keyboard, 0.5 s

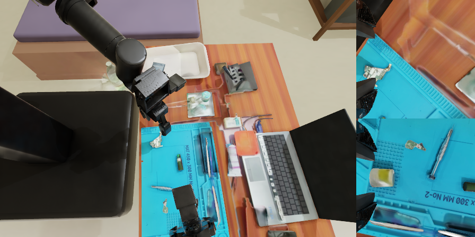R 40 650 -96, -1 100 6, 96 0 26, 55. L -91 654 246, -8 99 -11, 73 -2 -68, 67. Camera 714, 0 92 39, 100 0 0

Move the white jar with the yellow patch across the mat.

R> x1 L> d2 f5 s27 q2 j1 x1
